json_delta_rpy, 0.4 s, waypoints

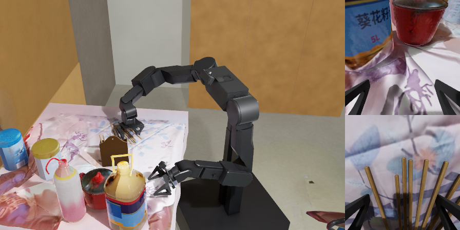R 553 -245 12, 0 -1 -100, 97 23 0, 98. L 558 224 63, 93 -2 -38, -2 -100 1, 99. Base. Camera 859 1370 1270, -27 -78 -56, -95 33 0

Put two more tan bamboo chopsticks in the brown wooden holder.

{"right": {"position": {"x": 0.3, "y": 8.3, "z": -1.3}, "rotation": {"roll": 0.1, "pitch": 0.0, "yaw": 0.1}, "grip": 0.99}, "left": {"position": {"x": 0.3, "y": -0.2, "z": -0.3}, "rotation": {"roll": 0.1, "pitch": 0.1, "yaw": 0.1}}}
